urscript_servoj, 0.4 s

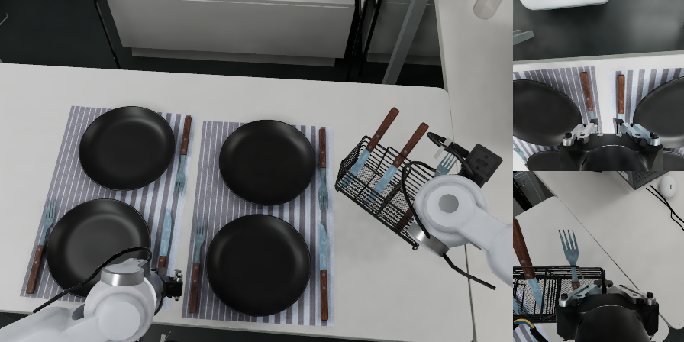R joints 38 39 -75 103 159 2 83, 550 -276 174, 35 -26 -90, -59 -81 0, 3. L joints 15 -22 35 -129 55 -28 69, 413 219 80, 48 -5 -88, 4 100 -4, 25. Camera 147 31 1102, 43 4 -90, 9 -100 0
servoj([0.6611, 0.6864, -1.3168, 1.8016, 2.7688, 0.0312, 1.4435]) # right
rq_move(246) # right
servoj([0.2625, -0.3879, 0.6024, -2.2534, 0.9651, -0.4843, 1.2104]) # left
rq_move(185) # left

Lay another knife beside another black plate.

rq_move(255) # right
servoj([0.2481, -0.4733, 0.5970, -2.2530, 1.0926, -0.4809, 1.1325]) # left
rq_move(167) # left
